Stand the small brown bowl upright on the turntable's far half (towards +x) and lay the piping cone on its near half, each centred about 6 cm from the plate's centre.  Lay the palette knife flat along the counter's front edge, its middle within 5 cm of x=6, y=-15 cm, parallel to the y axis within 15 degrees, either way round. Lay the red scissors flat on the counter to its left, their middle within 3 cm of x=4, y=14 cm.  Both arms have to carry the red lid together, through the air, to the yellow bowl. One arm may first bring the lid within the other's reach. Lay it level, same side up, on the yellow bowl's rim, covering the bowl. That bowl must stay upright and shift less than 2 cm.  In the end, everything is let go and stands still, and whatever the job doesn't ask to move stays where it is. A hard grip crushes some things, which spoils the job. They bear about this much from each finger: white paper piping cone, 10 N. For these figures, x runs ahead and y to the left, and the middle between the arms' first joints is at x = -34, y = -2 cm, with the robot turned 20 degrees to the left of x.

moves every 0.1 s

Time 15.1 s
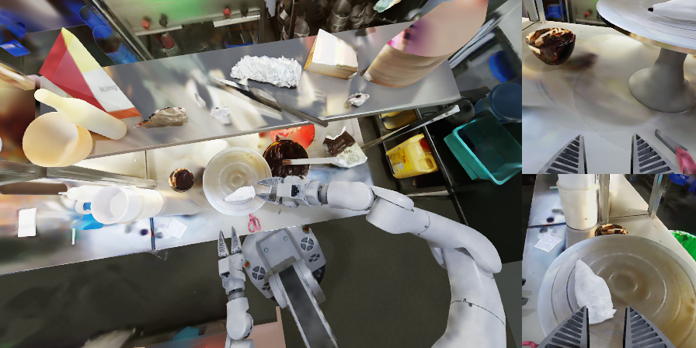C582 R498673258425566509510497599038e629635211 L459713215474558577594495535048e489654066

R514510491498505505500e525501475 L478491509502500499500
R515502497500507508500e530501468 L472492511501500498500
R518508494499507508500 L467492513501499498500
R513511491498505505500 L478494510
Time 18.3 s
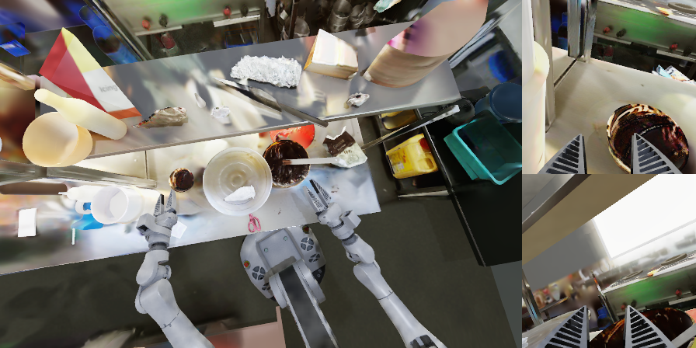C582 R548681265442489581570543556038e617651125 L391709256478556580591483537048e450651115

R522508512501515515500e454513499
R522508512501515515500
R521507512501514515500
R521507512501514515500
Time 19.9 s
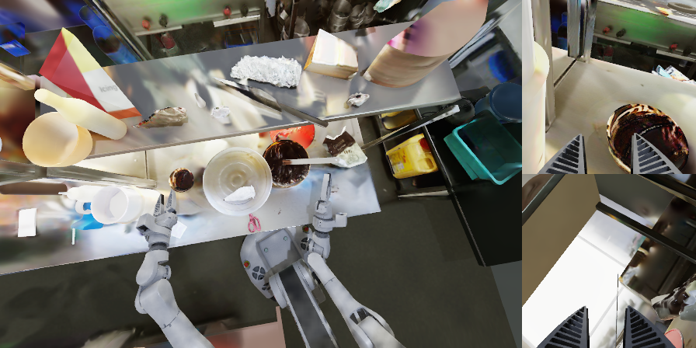C582 R573693276506472596554582520038e580660139 L391709256478556580591483537048e450651115

R508500504501503502500
R506500503501503503500
R507501503500504503500
R506501503500503503500
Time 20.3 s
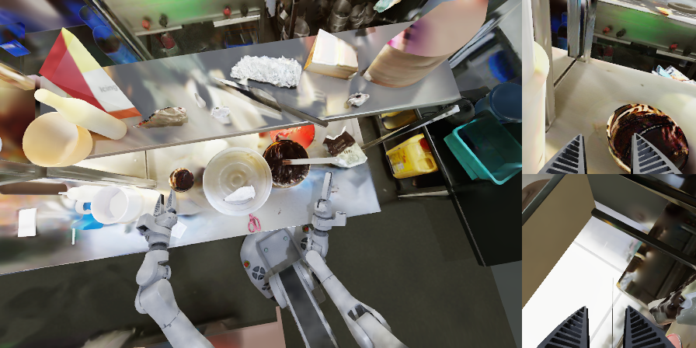C582 R575693277510472595552583519038e579660141 L391709256478556580591483537048e450651115

R505501502e504502505
R503500501e505502503
R501498501
R502499501
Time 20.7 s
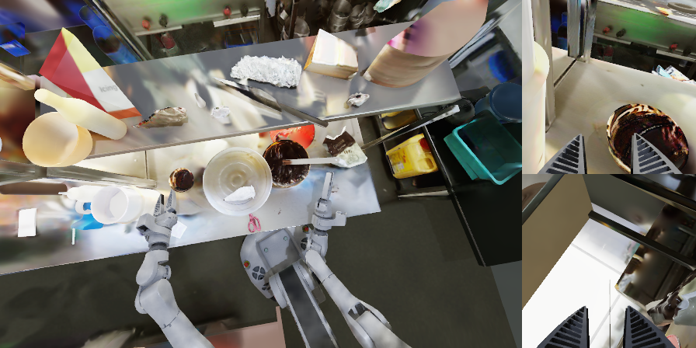C582 R575694277511472595551584519038e580661142 L391709256478556580591483537048e450650115

R502499501
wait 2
R503496514 L498508509
R504492528 L496516517
R502489530 L495515521
R501490525 L494512520
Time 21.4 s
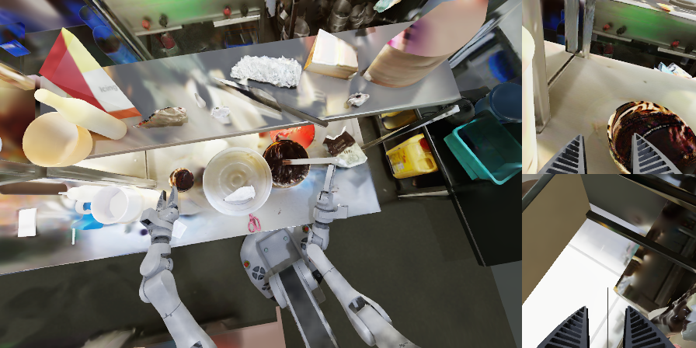C582 R577691286512472595551584518038e581662146 L389716261478556580591483537048e449649120

R500493520 L495510517
R500494516 L496508515
R500496512 L497506512
R500497509 L498504510
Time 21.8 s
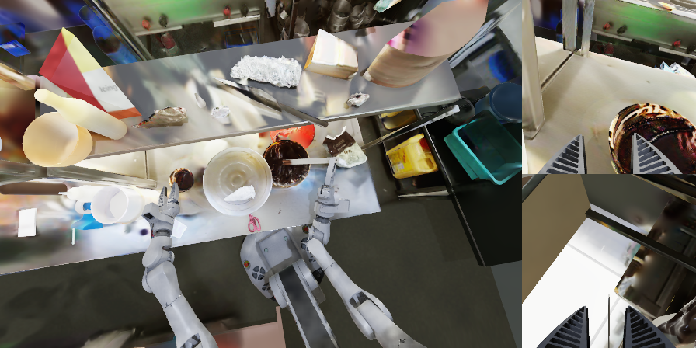C582 R578689292512472595551584518038e581663149 L388719266478556580591483537048e448647126

R499499506 L499503508
R498500503 L499502508
R498500501500500500495 L499501505501500500495
R498500500500500500495 L500499503501500500495
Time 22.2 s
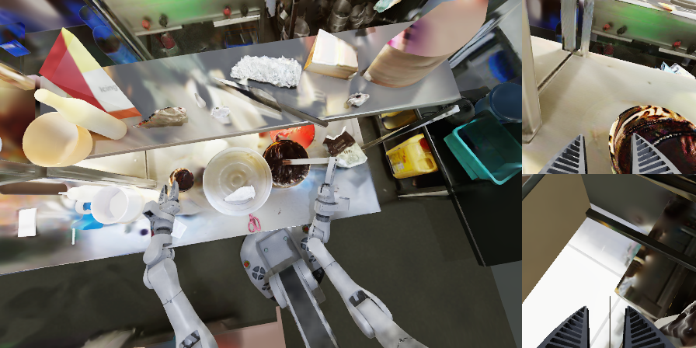C582 R578689293512472595551584518035e581663150 L387720268478555580591483537045e447646129

R499501500500500500490 L501499502500500500490
R499501500500500500490e504501501 L501500501500500499490
R500500500500500500490e505501501 L500500501500500499490
R500499500500500499490 L500499502500500500490
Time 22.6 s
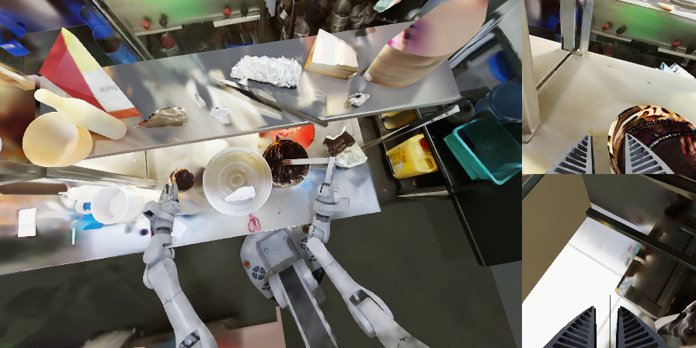C582 R578689293512472595552584518020e582663150 L388721268478555580591483537029e447646129

R500500499500500500490 L500499501500500500490
R500500499500500500491 L500500500500500500490
R500500499500500500493 L500500500500500500490
R500501499500500500495 L500500500500500500491
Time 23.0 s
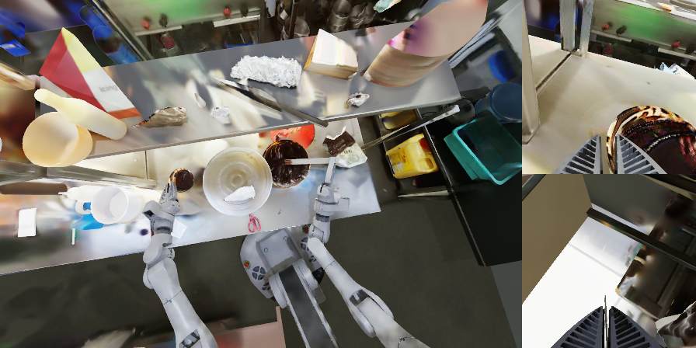C582 R578689293512472595552584518004e582663150 L388720268478555580591483537012e447646129

R501501500500500500495 L500500500500500500493
L500500500500500500495
L500500500500500500495
L500500500500500500495
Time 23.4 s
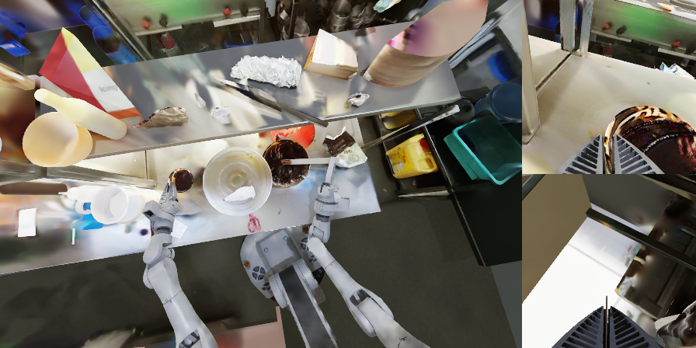C582 R578689293512472595552584518002e583663150 L388720268478555580591483537008e447646129

R499500500500500500505 L500500500500500500495
R507491499 L500487500500500500505
R515482499 L501473500
R520477497499498500500 L503462501500503500500
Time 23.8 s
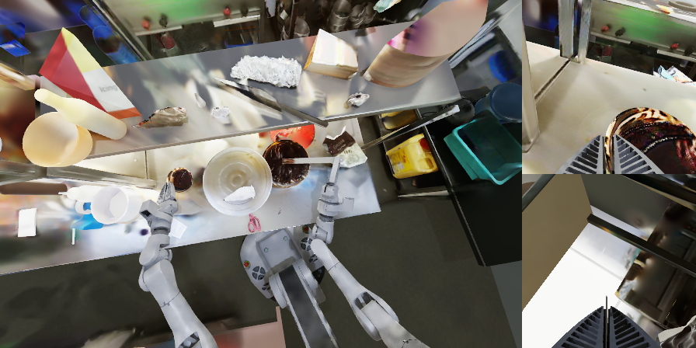C582 R582684293513472595551584518002e588663147 L389714269479556580592483536007e447646128

R519477497497495500500 L507456501500505500500
R515480496495492501500 L507456502501506500500
R510483496494490501500 L507458503501506500500
R509485496494490501500 L506461503501506501500
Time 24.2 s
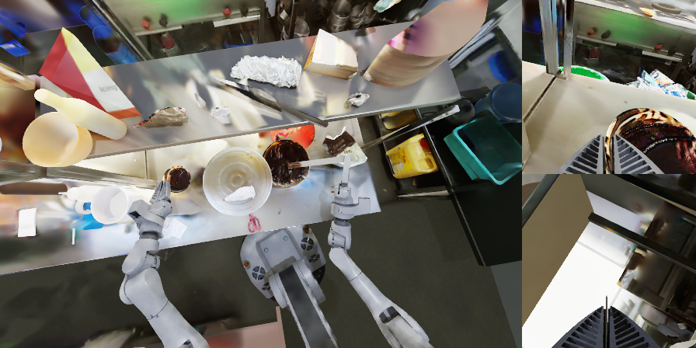C582 R588675292503478598547586518002e606660138 L392698269486556582594482528007e443643126

R508490497496493500500e531489485 L504470503501504501500
R500497496495492500500 L505471502500505500500
R495501496493490502500 L509467503500506500500
R494501495493489502500 L508460504501506501500
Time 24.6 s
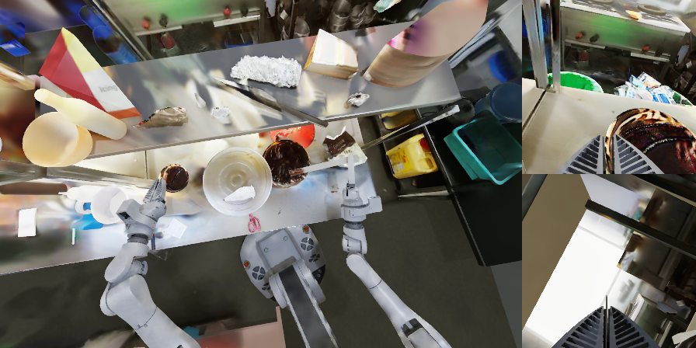C582 R588674291492485599543589517002e619655133 L395686270492556583596483522007e439639126

R495501496495492500500 L507471503501505500500
R494502496495492500500 L509472504500505500500
R493502496494491501500 L514469505500506500500
R491502494493489501500 L516462506501506500500
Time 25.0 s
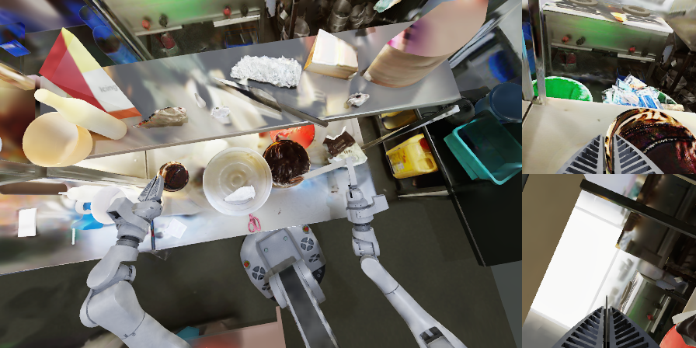C582 R586674290481493598539591515002e629650132 L400675272498556583597482514007e436635127

R493502495495492501500 L510474504501504500500
R492503495495492501500 L519484506501504501500
R491503496494490501500 L530489508500504500500
R490502494493489501500 L537489510500504500500
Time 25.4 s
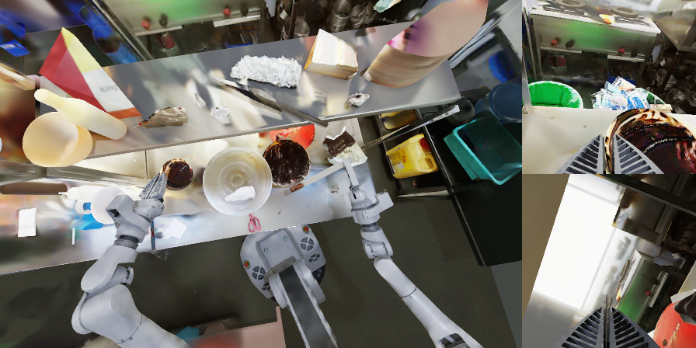C582 R583675288470500595536593512002e637644132 L408669274502556583598483510007e436634129

R492501495495492501500 L526492507501503500500
R491503494495492501500 L527495508501503500500
R490504495494490501500 L533501508
R489504494494489501500 L540502510500503499500
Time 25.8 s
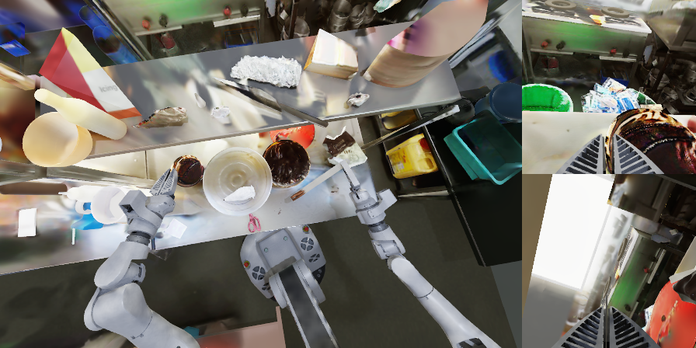C582 R580676287458506591532594508002e645639135 L419667277504555583598483506007e438636132

R491503494496492501500e510492504 L530502507e503502503
R491504494495492501500 L528501507500502499500e502501502
R491505495494490502500 L528501507500502501500
R489505494494489501500 L537501509
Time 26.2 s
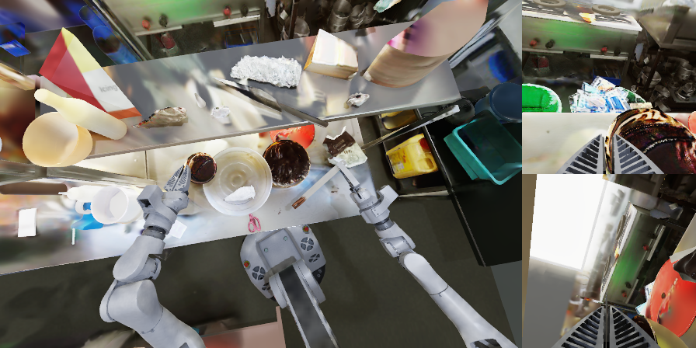C582 R577677285448511584529596505002e650635138 L431668280506556583598483504007e441638134

R492505494495492501500 L529501507500502499500
R492504494495491501500 L529501507500503499500
R491505494494489501500 L532502508
R489505493493489501500 L538501510501503500500
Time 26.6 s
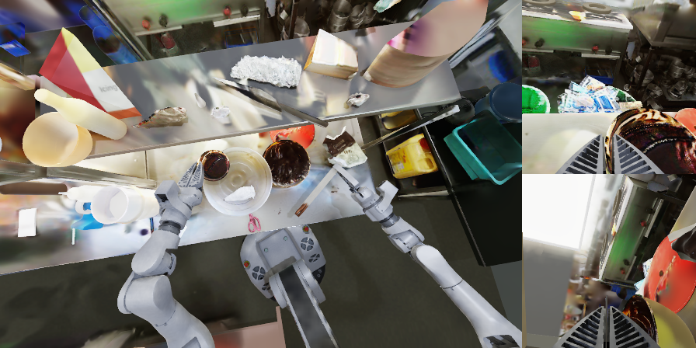C582 R574679283437517576526596501002e654631144 L443668284509556583598483501007e445640137

R492504495495493501500 L526501506e503501503
R491504494495491501500 L520504504e500500500
R490504494494489502500 L516506503
R490503495494490502500 L519506503500501500500
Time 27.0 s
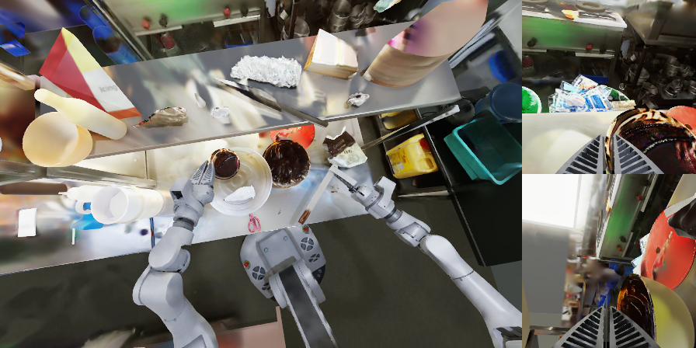C582 R571682281428521566524597495002e657629151 L452670285510556583599483500007e447642138

R493501497496493501500 L516504503
R492500497496492501500 L511505502
R491501496495491502500 L508507500
R491500497496491502500 L507508500e496499495
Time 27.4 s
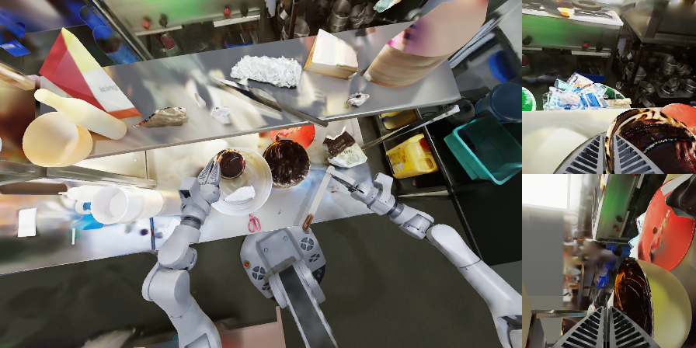C582 R568683279421524557523597491002e659627159 L456672286511555582598482498007e448643138

R493500497497493501500 L506506500e494497495
R494500497498495501500 L499505499
R495500497498496501500 L499504500
R494500497497495501500 L502506500
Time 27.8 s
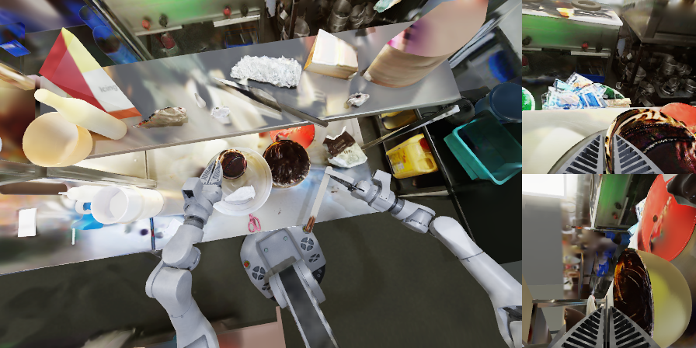C582 R566684279417525550523597489002e659626165 L457674286511555583598483499007e447642137

R494500497497495501500 L501507500
R494500498497495501500e497502513 L500507499e493496496
R495500498498496501500 L500506499e492495495
R497498499 L496503500
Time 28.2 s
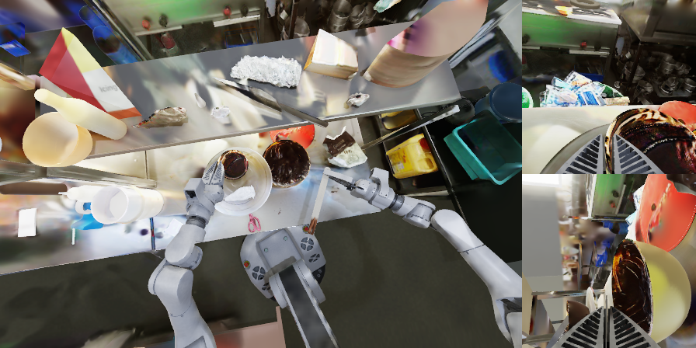C582 R565684278415526545522597487002e658626169 L458676286511555583598482498007e446642136

R498498499 L497501500
R498499499
R498499499
R498499499
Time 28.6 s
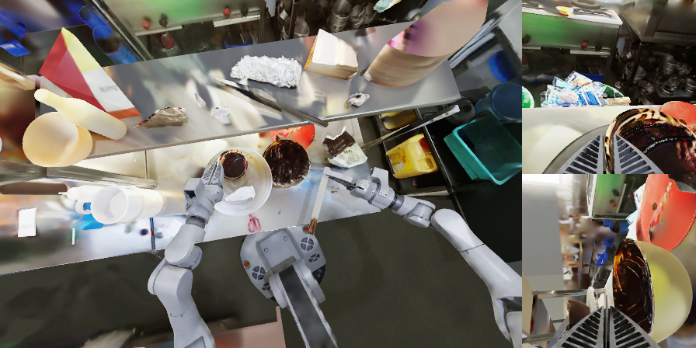C582 R565684278414525545522597487002e658626169 L458676286511555583598482499007e445641136

hold
hold
hold
hold
L500501500500500500533
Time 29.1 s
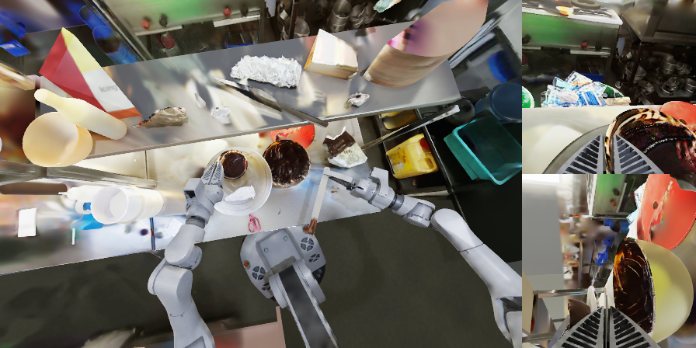C582 R564684278414525545522597487002e658626169 L457676286511555583598483499014e445641136

L500501500500500500533
L500500500500500500519
hold
hold
